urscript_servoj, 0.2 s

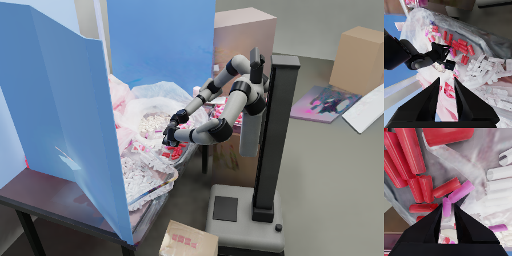R joints -35 24 -64 -94 -38 71 -74, 424 -93 13, -3 -12 -99, 98 -21 -1, 25. L joints -53 63 -70 -107 -55 -34 -3, 393 81 178, 20 -73 -66, 0 67 -74, 30. Camera 78 1514 1246, 12 -82 -56, -99 -14 0
servoj([-0.6152, 0.4164, -1.1224, -1.6452, -0.6548, 1.2399, -1.2924]) # right
rq_move(184) # right
servoj([-0.9201, 1.0985, -1.2132, -1.8655, -0.9541, -0.5964, -0.0584]) # left
rq_move(171) # left

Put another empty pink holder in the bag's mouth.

servoj([-0.6167, 0.4190, -1.1226, -1.6455, -0.6556, 1.2309, -1.2921]) # right
rq_move(255) # right
